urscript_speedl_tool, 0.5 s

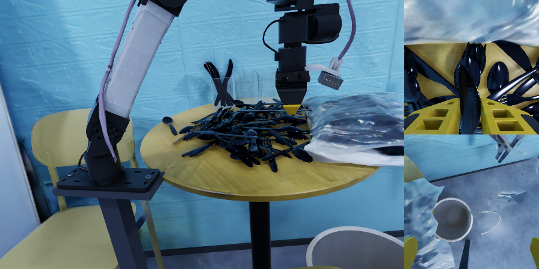R 530 -31 579, 12 87 48, 97 -1 -24, 94. L 176 214 612, -2 100 -5, -26 -6 -96, 15. Camera 283, -5 38 92, 99 12 0

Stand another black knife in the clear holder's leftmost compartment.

speedl(in_tool([0.000, 0.000, 0.000, 0.00, 0.00, 0.00]), a=5) # right
rq_move(0) # right
speedl(in_tool([0.001, 0.001, -0.020, 0.00, 0.00, 0.00]), a=5) # left
rq_move(225) # left
